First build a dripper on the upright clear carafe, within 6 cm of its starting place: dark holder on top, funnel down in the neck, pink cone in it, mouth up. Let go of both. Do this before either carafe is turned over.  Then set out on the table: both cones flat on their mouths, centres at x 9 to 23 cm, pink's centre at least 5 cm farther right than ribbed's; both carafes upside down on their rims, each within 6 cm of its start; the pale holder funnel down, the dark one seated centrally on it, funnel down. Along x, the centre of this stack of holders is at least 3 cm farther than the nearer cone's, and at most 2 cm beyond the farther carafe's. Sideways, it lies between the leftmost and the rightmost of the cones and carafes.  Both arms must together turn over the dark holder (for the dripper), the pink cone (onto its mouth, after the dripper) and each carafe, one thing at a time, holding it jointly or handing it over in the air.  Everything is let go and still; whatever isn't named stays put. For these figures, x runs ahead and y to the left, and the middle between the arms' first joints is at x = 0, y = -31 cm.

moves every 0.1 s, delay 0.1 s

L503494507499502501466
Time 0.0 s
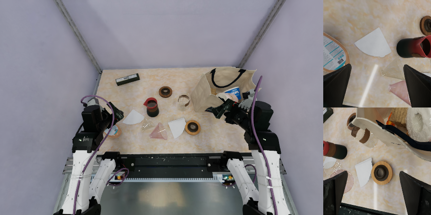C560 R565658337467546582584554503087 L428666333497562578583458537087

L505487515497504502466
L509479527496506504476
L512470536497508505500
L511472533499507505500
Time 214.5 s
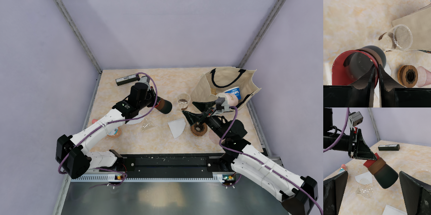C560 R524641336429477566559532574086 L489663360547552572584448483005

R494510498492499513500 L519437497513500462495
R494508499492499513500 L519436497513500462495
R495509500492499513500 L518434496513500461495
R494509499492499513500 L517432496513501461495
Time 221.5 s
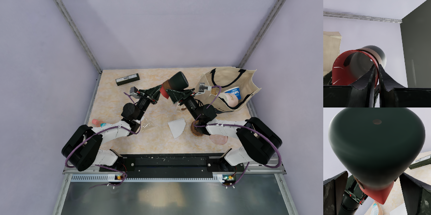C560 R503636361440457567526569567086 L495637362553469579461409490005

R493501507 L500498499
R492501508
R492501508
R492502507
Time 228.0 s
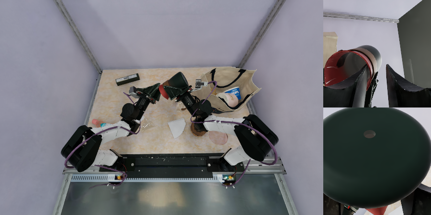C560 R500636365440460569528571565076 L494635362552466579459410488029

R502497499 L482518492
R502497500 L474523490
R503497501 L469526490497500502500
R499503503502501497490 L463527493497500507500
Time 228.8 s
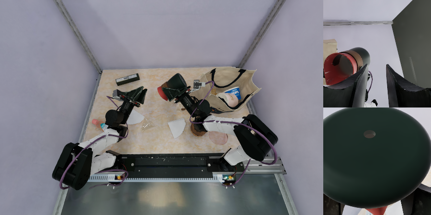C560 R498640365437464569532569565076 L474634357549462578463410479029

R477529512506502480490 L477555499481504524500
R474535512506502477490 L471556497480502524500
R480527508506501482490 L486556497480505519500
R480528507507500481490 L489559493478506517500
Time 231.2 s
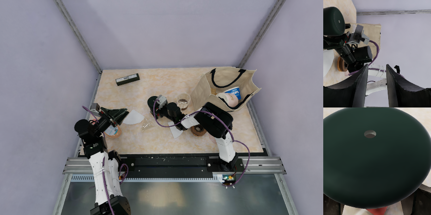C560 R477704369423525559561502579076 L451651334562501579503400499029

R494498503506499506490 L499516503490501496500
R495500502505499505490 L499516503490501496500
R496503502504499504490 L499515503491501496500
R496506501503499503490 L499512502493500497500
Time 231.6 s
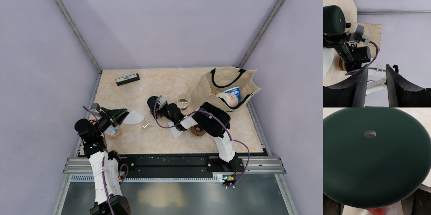C560 R476704370422521559561502579076 L451653335562503578502400503029

R497507500502499503490 L500508500496500498500
R497507500 L500506499
R498507499 L500505499
R498507499 L500505499
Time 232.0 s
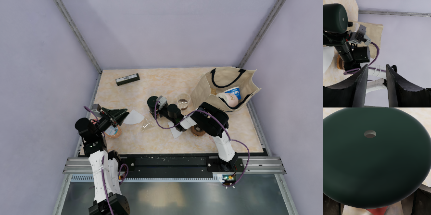C560 R475704371422519560561502579076 L450654335562505578500400506029

R498506499 L500505499
R498506499 L500505499
R498507499 L500505499
R498507499 L500505499
R498506499 L500504500
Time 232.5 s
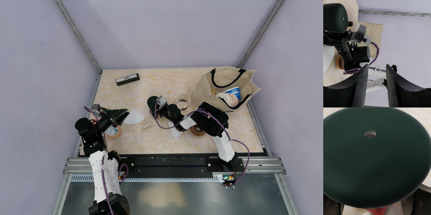C560 R475704371422518560561502579076 L451654335562505578500400506029

R499506499 L500504500
R498506499 L500503500
R498506499 L500502500
R498506499 L500502500
R498506499 L500502500
R498506499 L500502501
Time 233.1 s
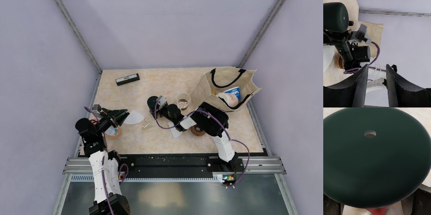C560 R475704371422518560561501579076 L451655335562505578500400507029

R499506499 L500502501
R500506498 L500502501
R501506498 L500502501
R501507498 L499502501
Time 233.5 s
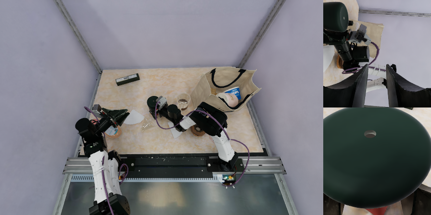C560 R475704371421516560561501579076 L451655335562505578500400507029

R501507498
R501507498
R501507498
R501507498
R501507498
R501507498
R501507498
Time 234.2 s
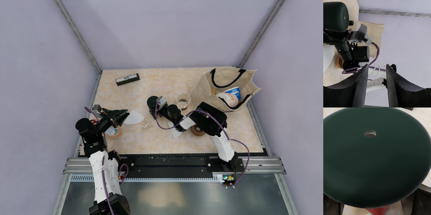C560 R474704371421515560561501580076 L451655335562506578500400507029

R501507498
R502507498499500498514
R501506498499500498511
R502506498499500498511
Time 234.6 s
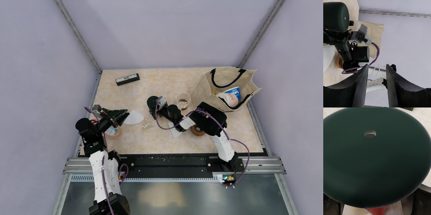C560 R474704371421516560560501580080 L451655335562506578499400508029

R501502499
R501498499
R501498499
R501498499
R501498499
R501498499
R505495496
R508492493
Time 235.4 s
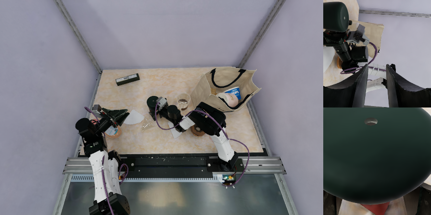C560 R475706371421517559560501580086 L450655335562506578500400507029

R515488488
R520481484
R525468481
R527458479503500503500
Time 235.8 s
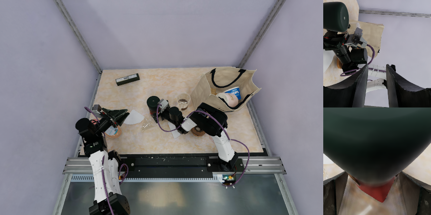C560 R479708366422521558560502580086 L450655335562506578500400507029

R522462473498497505500
R516470468493493507500
R504482466487489508500
R496493464482486509500
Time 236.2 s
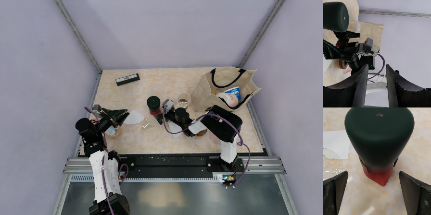C560 R484698359419519555557505582086 L450655335562506578500400507029

R495493462480483508500
R498489459479481508500
R503477459481479509500
R507468463483479512500
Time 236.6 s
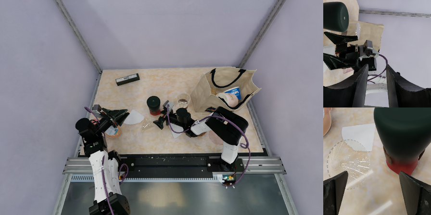C560 R481698347410521538542523588086 L450655335562506578500400507029

R506467470484479514500
R503471472484479514500
R497483477487484511500
R493487484492489509500
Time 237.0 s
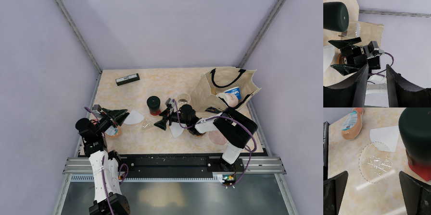C560 R481690339403515518522540589086 L450655335562506578500400507029

R491491491497494507500
R491494496499497505500
R490493499500498505500
R489490500501499505500
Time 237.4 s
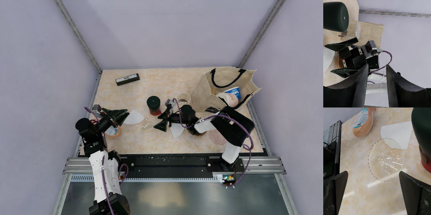C560 R480691335401512510515548587086 L450655335562506578500400507029

R488490500502499505500
R490489501502499505500
R493488503503500504500
R495488505503501504500
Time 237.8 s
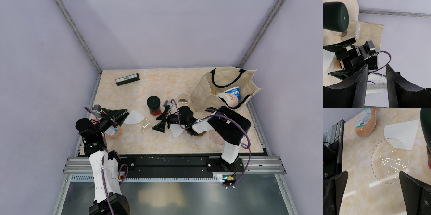C560 R478692334401512508513548587086 L450655335562506578500400507029

R496487505503501504500
R497488505503501504500
R497488505502501504500
R497488505502501504500
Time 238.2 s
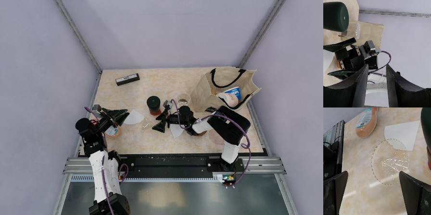C560 R478691334401511508513548587086 L450655335562506578500400507029

R497489505502501503500
R497489505502501503500
R497489505502501503500
R497489505502501503500
R497490504502501503500
R497490504502501503500
R498491504502501503500
R498491504502501503500
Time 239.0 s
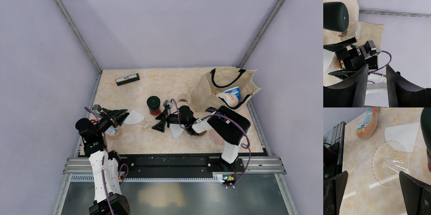C560 R477691334401510508512548587086 L450655335562506578500400507029

R498491504502501503500
R498492504502501502500
R498492503
R498492503
R498493503
R498493503
R499493503
R499493503
R499493503
R498493503
R498493503
R496494503501501502460
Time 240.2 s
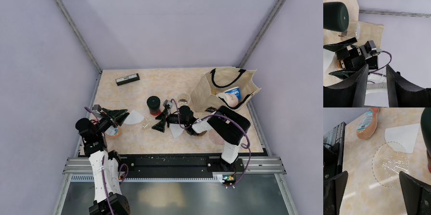C560 R477690334401510508512548587086 L450655335562506578500400507029

R493496502501500502460
R493497502501500502465
R491499502500500502491
R492500502500500501495
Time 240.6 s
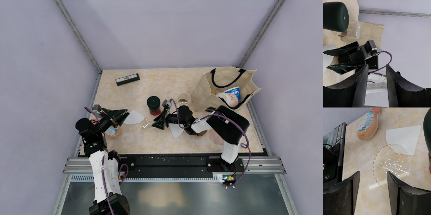C560 R476690334401509508511547587043 L450655335562506578500400507029

R492499502
R492499502
R492501502
R491502502
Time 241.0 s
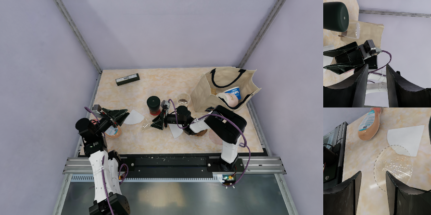C560 R473691333401509506510548587040 L450655335562506578500400507029

R492502503
R491500503501502502500
R491500504501502502500
R491500504501502502500
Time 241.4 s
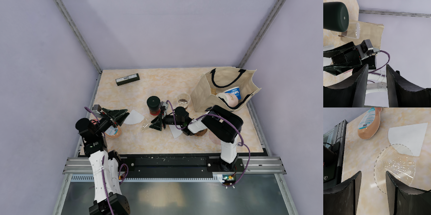C560 R471693332401510505509548587040 L450655335562506578500400507029

R492500504501503502500
R492500504501503502500
R491500503501503502500
R490500504501502502500
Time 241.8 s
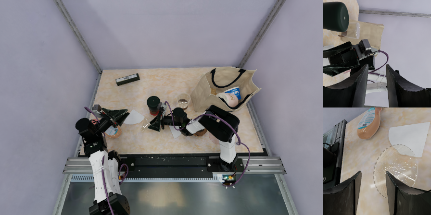C560 R469695332401510505509548587040 L450655335562506578500400507029

R491499504501502502500
R494498505501502502500
R497497505501503502500
R498496505501503502500
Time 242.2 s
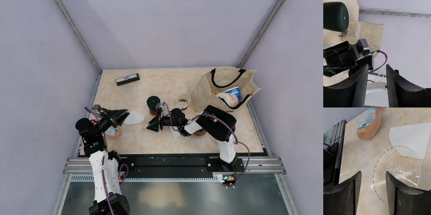C560 R467696332401510505509548587040 L450655335562506578500400507029

R498496504501503502500
R499496504501502502500
R499497504
R499497504
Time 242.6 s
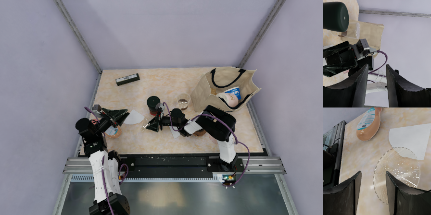C560 R467695332401509506509548587040 L450655335562506578500400507029

R499497504
R499497504
R499497504
R499497504
R499497504
R499497504
R499497503
R500497503
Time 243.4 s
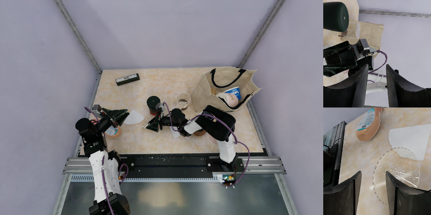C560 R467695332401509506509548587040 L450655335562506578500400507029

R500498502
R500498502
hold
hold
R500499501500501500460 L501500500500500500524
